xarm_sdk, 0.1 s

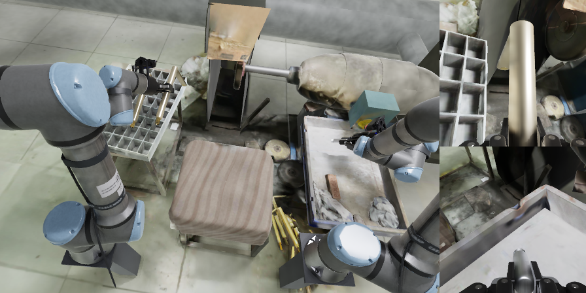R 495 -557 130, 44 59 -68, 73 -68 -12, 20. L 605 225 262, 57 -44 -69, -24 -90 37, 28. Camera -198 -26 1033, 57 2 -82, 6 -100 3
right.set_servo_cartesian([494.8, -557.4, 129.7, -170.1, -46.7, 39.9])
right.set_gripper_position(193)
left.set_servo_cartesian([605.2, 224.9, 261.6, 151.8, -38.1, 3.5])
left.set_gripper_position(273)

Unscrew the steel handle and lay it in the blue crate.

right.set_servo_cartesian([489.4, -590.7, 83.6, -179.1, -51.7, 47.4])
right.set_gripper_position(0)
left.set_servo_cartesian([620.6, 267.9, 246.6, 151.8, -37.1, 5.4])
left.set_gripper_position(2)
